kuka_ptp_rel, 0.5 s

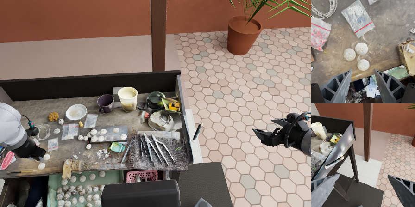R joints 12 35 -12 -119 67 34 31, 351 -404 200, 76 30 -58, 36 -93 -2, 82. L joints 129 42 -86 -94 -105 42 -19, 361 412 48, 1 -1 -100, -34 -94 0, 37. Camera -37 -15 822, 64 -4 -77, -7 -100 -1

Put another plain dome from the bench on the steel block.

L: PTP_REL {A1 3.87, A2 0.12, A3 -1.01, A4 0.88, A5 -1.04, A6 -2.20, A7 1.49}
L: GRIP(38.1)
